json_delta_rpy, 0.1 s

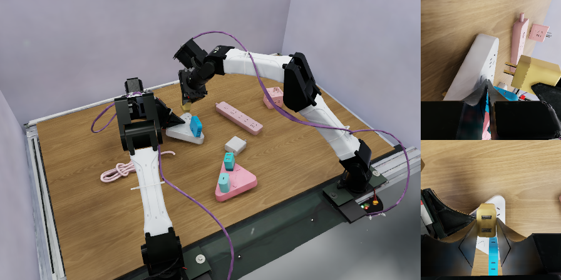R 507 22 114, 63 12 -77, -7 -97 -22, 25. L 489 58 48, 21 -79 -57, 6 -57 82, 0. Camera -342 371 837, 62 -33 -71, -46 -89 1

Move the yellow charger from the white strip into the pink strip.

{"right": {"position": {"x": -0.2, "y": -0.6, "z": 2.9}, "grip": 0.15}, "left": {"position": {"x": 0.1, "y": 0.4, "z": 0.3}}}
